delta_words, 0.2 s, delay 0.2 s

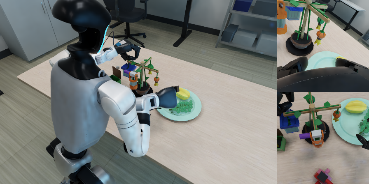R 116 545 587, -6 41 91, 92 -34 21, 50, tips -36 53 135, -38 111 127, -59 42 53. L -17 507 810, 61 79 -7, 78 -59 22, 0, tips 22 82 114, 22 89 117, 54 44 49. Camera 694, 0 68 73, 100 0 0

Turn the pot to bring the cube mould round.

R right 5 up 1 near 3 cw 2 tipright 1 open 6t500500500i500499500 L left 1 up 6 away 6 tipaway 1 ccw 1 tipright 1t500500500
